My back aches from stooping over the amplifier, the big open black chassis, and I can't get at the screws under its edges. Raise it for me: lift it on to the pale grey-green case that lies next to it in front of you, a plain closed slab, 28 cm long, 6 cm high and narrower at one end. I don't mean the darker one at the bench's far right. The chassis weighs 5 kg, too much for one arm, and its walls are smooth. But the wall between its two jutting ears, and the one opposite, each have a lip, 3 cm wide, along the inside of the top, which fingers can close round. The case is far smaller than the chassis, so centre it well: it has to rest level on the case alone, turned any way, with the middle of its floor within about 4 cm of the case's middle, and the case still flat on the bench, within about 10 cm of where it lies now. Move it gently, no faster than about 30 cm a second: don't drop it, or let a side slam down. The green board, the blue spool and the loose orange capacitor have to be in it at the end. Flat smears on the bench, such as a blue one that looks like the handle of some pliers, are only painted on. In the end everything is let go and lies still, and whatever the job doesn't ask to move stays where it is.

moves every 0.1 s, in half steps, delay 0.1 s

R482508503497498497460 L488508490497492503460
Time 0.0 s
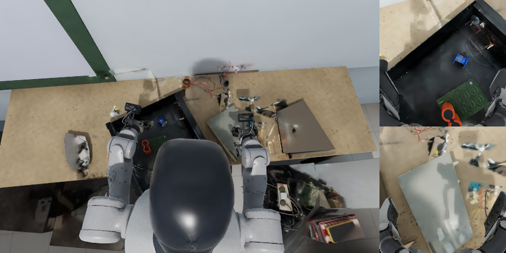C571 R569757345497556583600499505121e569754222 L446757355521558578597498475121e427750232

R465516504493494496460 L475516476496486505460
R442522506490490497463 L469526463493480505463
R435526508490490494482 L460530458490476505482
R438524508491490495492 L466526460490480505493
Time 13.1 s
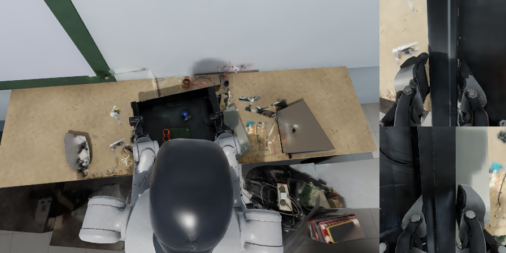C571 R549774341509579560596477516035e551755233 L439775336472579555596520521037e447749229

R562492490503514500490 L544490541503510503490
R560490491503514497490 L544488538504510501490
R535490499503508497490e495500496 L517488523e500502518
R538492496503508500490e490498494 L523488528504506501490
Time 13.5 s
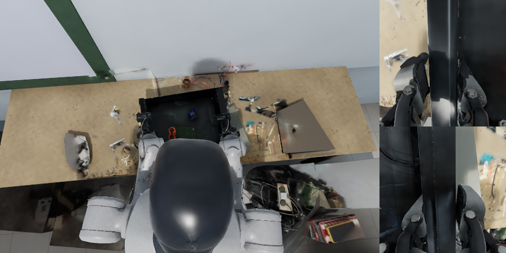C571 R557774339513580559597477510035e549755231 L447775341475579556597520515037e448750234

R560492488503514500490 L544488541503510503490
R559490490504514498490 L544488538503510500490
R559490490505514497490 L544486538503510500490
R563492488503514497490e490498494 L550488543504512501490
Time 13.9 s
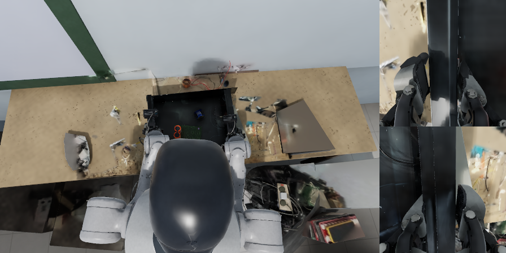C571 R565774337516580558598478503035e548755229 L455775346479579557598520508037e449750238

R559492490503512497490e486498498 L547486537504510501490
R556490490504514498490 L546484539504510501490
R560490488504516498490 L552484544504512501490
R556490490503514497490 L546484539506510500490
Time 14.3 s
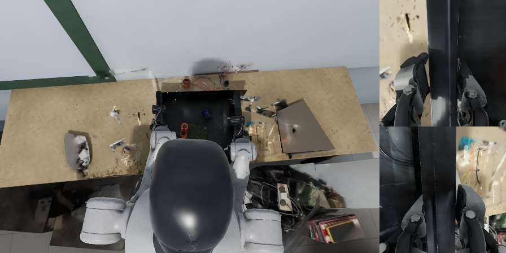C571 R575774334521580556597478495035e547754228 L466776352484579559598520500037e452749244

R556488490504514495490 L548484539506510500490
R561490487503514497490 L555486544504512501490
R557488488503512497490e495500503 L550484540504510501490
R556488490504514495490e492498503 L550482540506510500490e502492544
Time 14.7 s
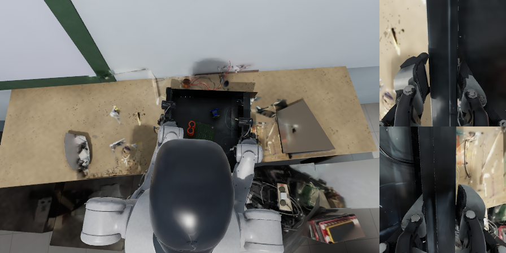C571 R583774331525580554597478488035e547755228 L476776357488579560598520492037e455747251

R557488488505516497490 L555482544506512500490e500490550
R552488492505512497490 L546480539506510500490
R553486490503512497490 L548480539506510500490
R559488490503514497490 L559482542506510500490
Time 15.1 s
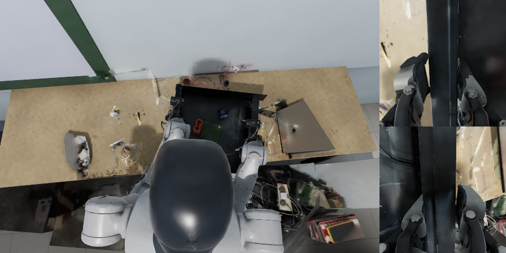C571 R590774328529580553596478481035e546754228 L486776363493579560597520485037e456746258

R555486491504514495490 L551480539506510500490e505484546
R553486490504514495490 L551478539506510500490e500482550
R556488490504514495490e500500513 L557478544504510501490
R551488493504512495490e498500514 L548478539506508500490
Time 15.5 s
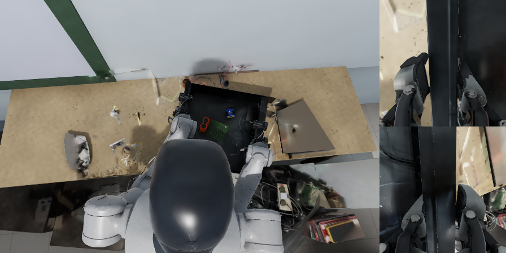C571 R599774325534580550594478473035e547755229 L497777368498580560595520477037e457742265

R551488493503512497490 L550478540506508500490
R555490491503514497490 L557480544506510500490e509470555
R547488491501512496490 L550478534506510500490e498474548
R543490492503510497490 L542476534507508501490
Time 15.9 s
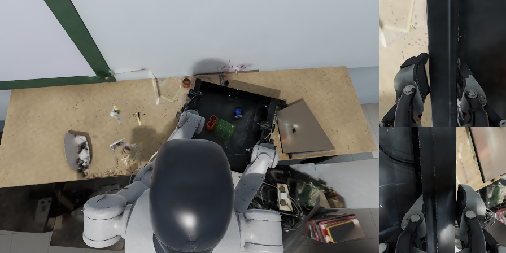C571 R606774323537580547591478466035e547754231 L508777373502580561594520471037e460738272

R542494494503510497490 L543480536506508500490
R539492494502510494490e499500510 L536482528504506498490
R533494499502508494490e496500507 L525482524506504500490e497480531
R528500501504506495490 L520488525507502498490e491482532
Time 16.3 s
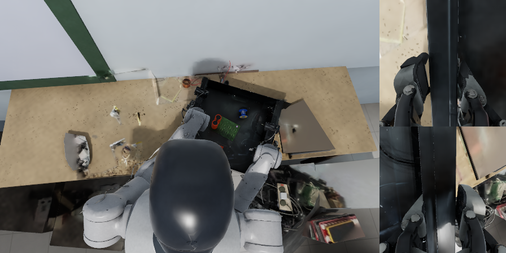C571 R610775322539580546590477462035e547754232 L514778376505580560592520467037e462735277

R523506498 L513490522506502500490
R517508499 L504492517
R514510499 L500492516
R515510497 L503492515
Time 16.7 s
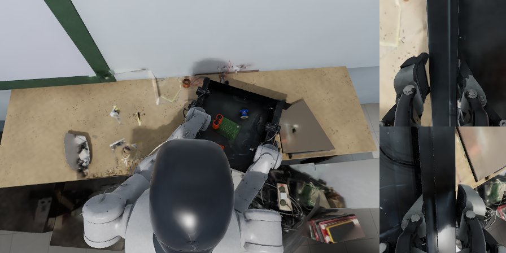C571 R611777322540579547589478461035e546754232 L515780377505579561592520466037e460733280

R514508496 L504492514e489492517
R514508496 L505490512e484492518
R512512495 L507490511
R511516493 L508494509
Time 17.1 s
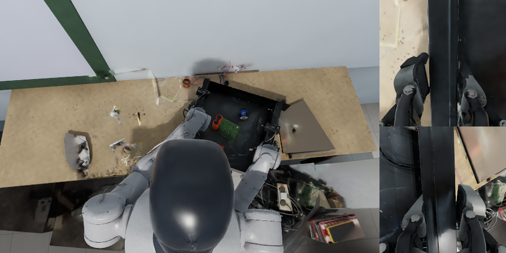C571 R611778323540578548589478461035e546754231 L515781377505579561592521466037e459733281

R508518494 L508496509
R505518494 L506500505
R505516494 L505500504e495496509
R505516494 L503500503e495496509
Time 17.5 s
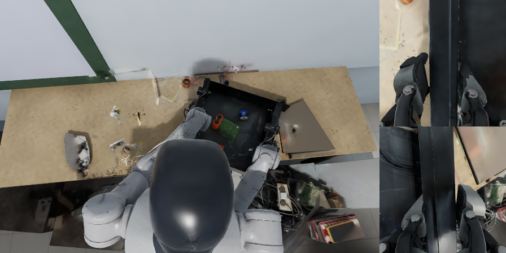C571 R611779323542577548589477460035e546754231 L516781378505578563592521466038e459732282

R504514493
R504514493
R504514493
R504514493
R504514493
R504512493
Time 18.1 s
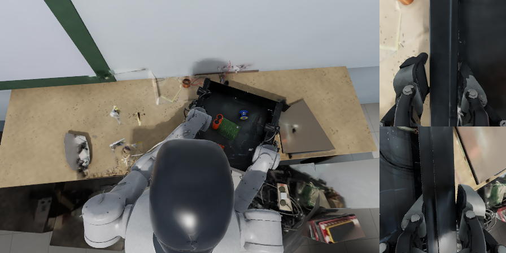C571 R612779323542577548589477460035e546754231 L516781378505578563592521466038e458732283

R502512494
R502512494
R502510494
R502510494
R502510494
R501510493
R501510493
R502510494
R502510494
R502510494
R501510493497500500538 L500502500500498500535
R501510493497500500538 L500502500500498500535
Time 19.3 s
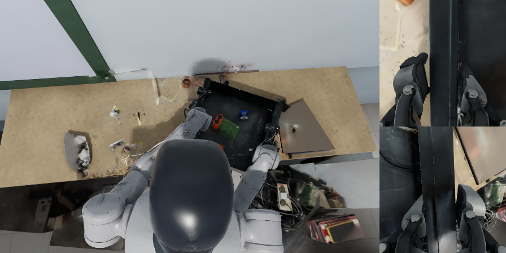C571 R612780323542578547589477460043e546754230 L517780379506576564592520467046e458732283

R501506496497500500528 L497508495496500502526
R501500498497500500510 L491516492496500502508
L494512495
L495508496
